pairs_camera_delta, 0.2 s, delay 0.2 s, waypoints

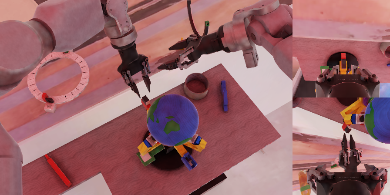R 49 -108 863, -82 20 54, -33 60 -73, 102. L -8 -16 944, 29 76 58, 82 -51 25, 34. Camera 882, 0 -46 -89

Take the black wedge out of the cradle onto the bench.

R: position x=+0 y=+0 z=+0 grip=-1 | L: position x=+2 y=+15 z=+9 rotation rx=-0.7 ry=-0.2 rz=+0.5 grip=-1
